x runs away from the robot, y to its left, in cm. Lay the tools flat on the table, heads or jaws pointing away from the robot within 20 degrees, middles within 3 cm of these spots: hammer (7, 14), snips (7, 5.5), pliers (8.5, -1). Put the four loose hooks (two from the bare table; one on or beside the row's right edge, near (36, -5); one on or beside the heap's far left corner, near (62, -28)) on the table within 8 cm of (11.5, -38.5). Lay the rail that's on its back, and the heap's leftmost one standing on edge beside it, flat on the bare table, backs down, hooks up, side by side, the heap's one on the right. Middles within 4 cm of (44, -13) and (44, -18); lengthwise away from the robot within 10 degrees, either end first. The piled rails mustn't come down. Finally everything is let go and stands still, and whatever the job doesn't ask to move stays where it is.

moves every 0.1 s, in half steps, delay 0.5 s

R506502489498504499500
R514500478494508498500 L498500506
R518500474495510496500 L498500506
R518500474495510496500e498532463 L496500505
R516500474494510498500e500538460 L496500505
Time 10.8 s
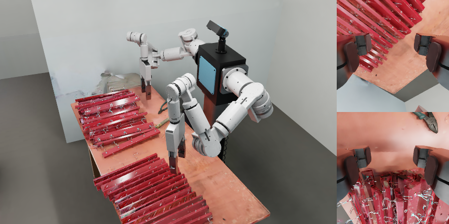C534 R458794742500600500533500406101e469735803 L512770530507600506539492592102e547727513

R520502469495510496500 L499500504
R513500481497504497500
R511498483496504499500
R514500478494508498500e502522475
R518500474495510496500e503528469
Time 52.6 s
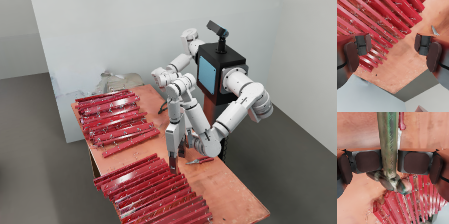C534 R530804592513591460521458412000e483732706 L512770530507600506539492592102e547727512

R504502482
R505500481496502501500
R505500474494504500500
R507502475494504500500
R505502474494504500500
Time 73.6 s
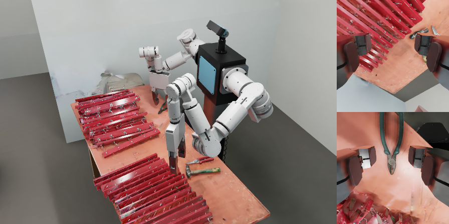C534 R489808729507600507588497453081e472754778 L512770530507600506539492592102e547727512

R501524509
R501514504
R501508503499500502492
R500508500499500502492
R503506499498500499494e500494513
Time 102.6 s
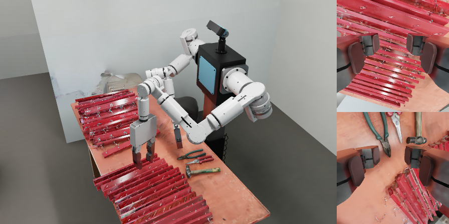C534 R515797598518589457495458410067e480739713 L464786549495600495569507572069e532720530

R451496489500526483500 L402532541493520508493e472458594
R453498488502524482496 L446518527497512503500
R453498488503522480495 L488500509
R453500488503524480500
R453502489505524481500 L500500500500500500505
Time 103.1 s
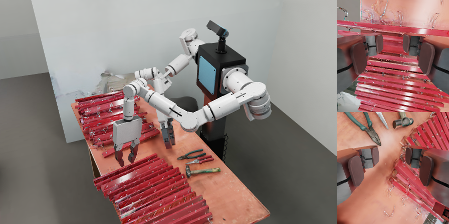C534 R502794594521584450467458415068e478742718 L437796560488599491581515556053e524713546

R453502489505522481500
R453502489505524481500
R453504489505524481500 L500500500500500500507
R453504489503522480500
R453506489503524480496
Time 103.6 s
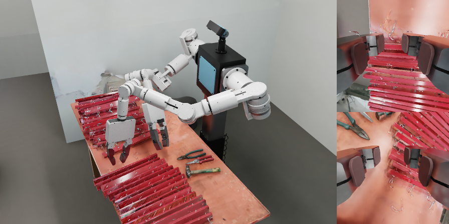C534 R489795591524581447442468425062e476741720 L427798565484598490585519549046e521708557

R453506489505524481495 L500500500500500500507
R453506489505522481500
R453504489503524480500
R472502494502514488500 L500500500500500500507
R492500499e494488500
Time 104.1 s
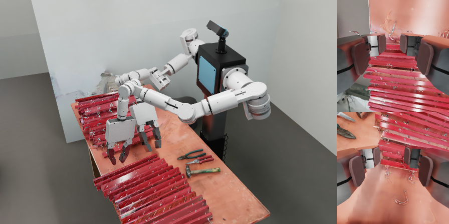C534 R476796589527579445423483439058e475738719 L427798565484598490585519549045e521708557

hold
L500500500500500500506
hold
hold
L500500500500500500507
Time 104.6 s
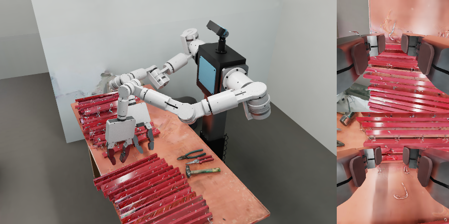C534 R467797586529576442412498453057e474734718 L427798565484598490585519549044e521708557

hold
hold
L500500500500500500506
hold
hold
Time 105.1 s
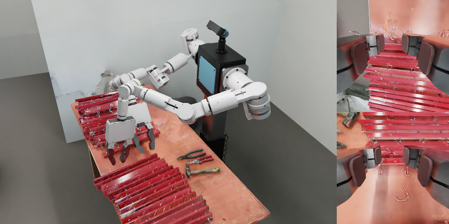C534 R468796586529576442412498452057e474733717 L427798565484598490585519549047e521708557

L500500500500500500507
L500500500
hold
L500500500500500500507
hold
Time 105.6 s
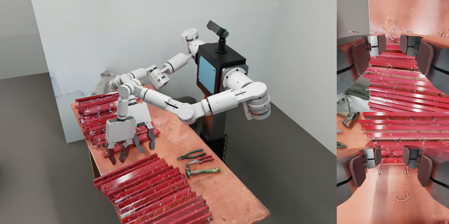C534 R468796586529576442412498452057e474733717 L427798565484598490585519549045e521708557

hold
L500500500500500500507
hold
hold
L501500498500500500507
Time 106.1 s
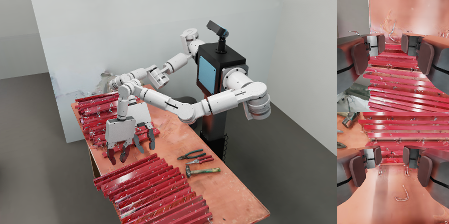C534 R468796586529576442412498452057e474733717 L427798565484598490585519549043e521708557

hold
hold
L500500500500500500507
hold
hold
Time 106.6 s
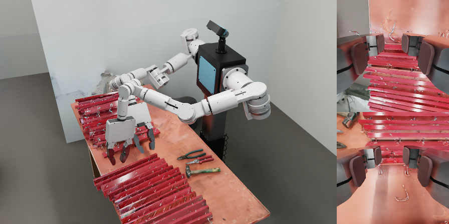C534 R468796586529576442412498452057e474733717 L427798565484598490585519549047e521708557

L500500500500500500507
hold
hold
L500500500500500500507
hold
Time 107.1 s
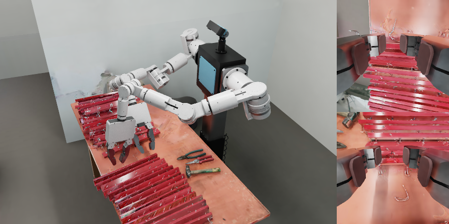C534 R468796586529576442412498452057e474733717 L427798564484598490585519549045e521708557

hold
L500500500500500500506
hold
hold
L500500500500500500506
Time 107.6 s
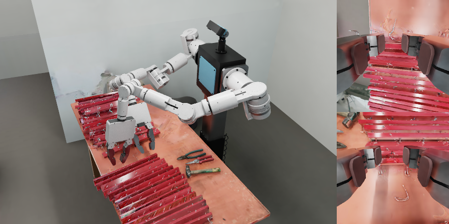C534 R468796586529576442412498452057e474733717 L427798564484598490585519549044e521708557

hold
hold
L500500500500500500505
hold
hold
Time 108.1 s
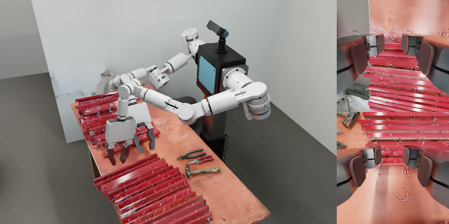C534 R468796586529576442412498452057e474733717 L427798564484598490585519549048e521708557

L500500500500500500505
hold
hold
L500500500500500500505
hold
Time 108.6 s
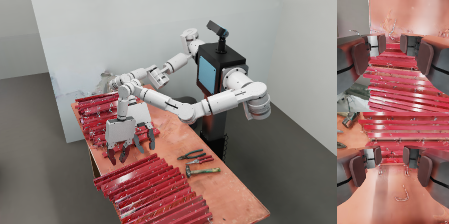C534 R468796586529576442412498452057e474733717 L427798564484598490585519549044e521708557

hold
hold
hold
hold
hold
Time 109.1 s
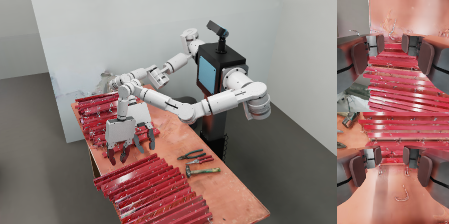C534 R468796586529576442412498452057e474733717 L427798564484598490585519549045e521708557

hold
hold
hold
hold
hold
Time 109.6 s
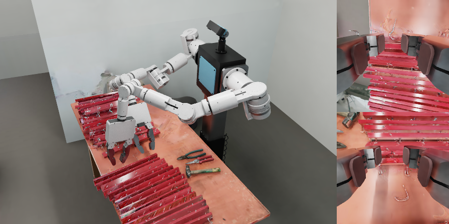C534 R468796586529576442412498452057e474733717 L427798564484598490585519549047e521708557

hold
hold
hold
hold
hold
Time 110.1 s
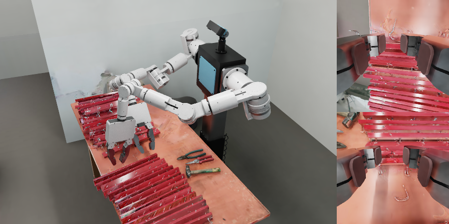C534 R468796586529576442412498452057e474733717 L427798564484598490585519549044e521708557

hold
hold
hold
hold
hold
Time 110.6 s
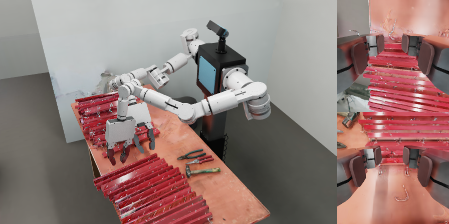C534 R468796586529576442412498452057e474733717 L427798564484598490585519549046e521708557

hold
hold
hold
L499500502500500500505
hold
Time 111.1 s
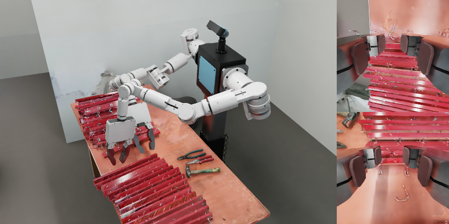C534 R468796586529576442412498452057e474733717 L427798564484598490585519549046e521708557

hold
L500500500500500500506
hold
hold
L500500500500500500506
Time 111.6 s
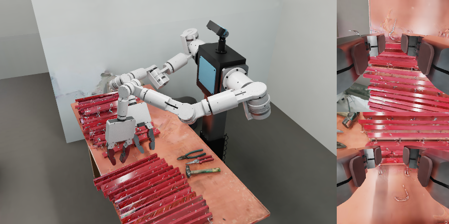C534 R468796586529576442412498452057e474733717 L427798564484598490585519549044e521708557

hold
hold
L500500500500500500506
hold
hold
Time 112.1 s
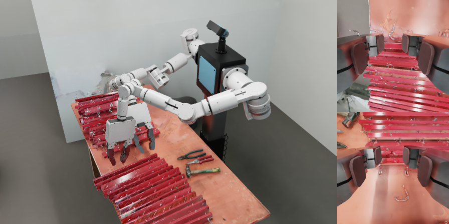C534 R468796586529576442412498452057e474733717 L427798564484598490585519549047e521708557

L500500500500500500507
hold
hold
L500500500500500500507
hold
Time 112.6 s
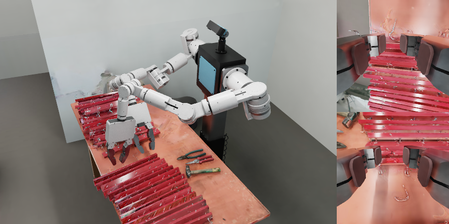C534 R468796586529576442412498452057e474733717 L427798564484598490585519549045e521708557

hold
L500500500500500500507
hold
hold
L500500500500500500507
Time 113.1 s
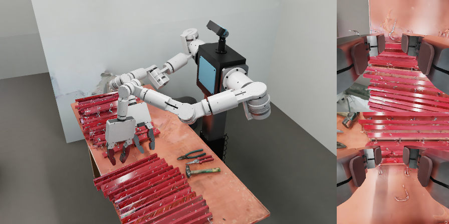C534 R468796586529576442412498452057e474733717 L427798564484598490585519549044e521708557

hold
hold
L500500500500500500506
hold
hold
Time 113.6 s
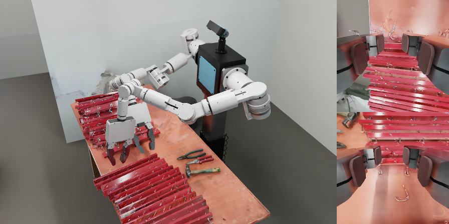C534 R468796586529576442412498452057e474733717 L427798564484598490585519549048e521708557

L500500500500500500506
hold
hold
L500500500500500500506
hold
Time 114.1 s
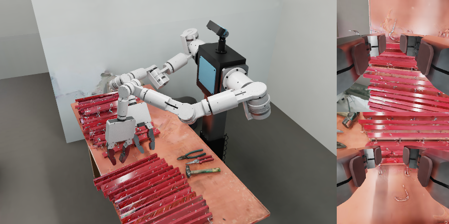C534 R468796586529576442412498452057e474733717 L427798564484598490585519549044e521708557

hold
L500500500500500500505
hold
hold
L500500500500500500505
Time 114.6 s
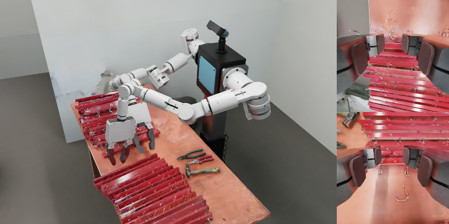C534 R468796586529576442412498452057e474733717 L427798564484598490585519549045e521708557

hold
hold
hold
hold
hold
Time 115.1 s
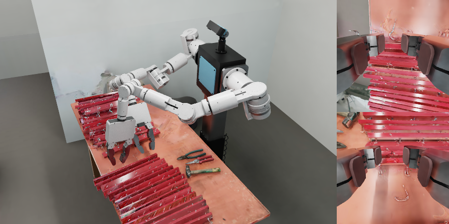C534 R468796586529576442412498452057e474733717 L427798564484598490585519549047e521708557

hold
L500500500500500500505
hold
hold
L500500500500500500505
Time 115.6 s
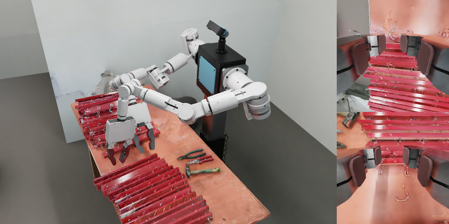C534 R468796586529576442412498452057e474733717 L427798564484598490585519549043e521708557

hold
hold
L500500500500500500506
hold
hold
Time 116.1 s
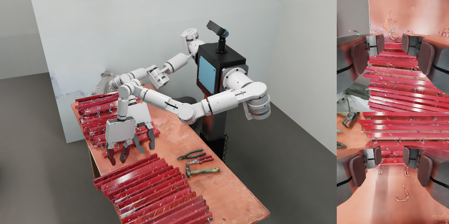C534 R468796586529576442412498452057e474733717 L427798564484598490585519549046e521708557

L500500500500500500506
hold
hold
L500500500500500500506
hold
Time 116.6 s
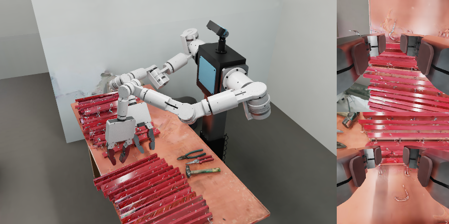C534 R468796586529576442412498452057e474733717 L427798564484598490585519549045e521708557

hold
L500500500500500500507
hold
hold
L500500500500500500507
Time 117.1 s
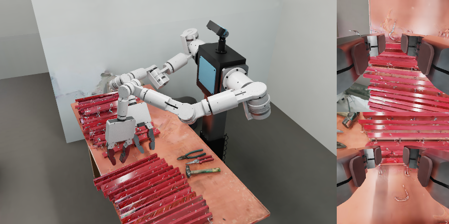C534 R468796586529576442412498452057e474733717 L427798564484598490585519549043e521708557

hold
hold
L500500500500500500506
hold
hold
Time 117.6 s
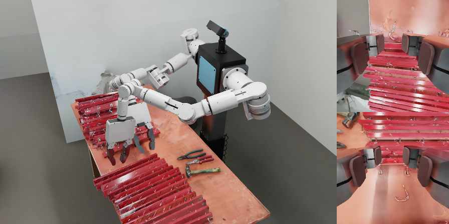C534 R468796586529576442412498452057e474733717 L427798564484598490585519549047e521708557

L500500500500500500507
hold
hold
L500500500500500500507
hold
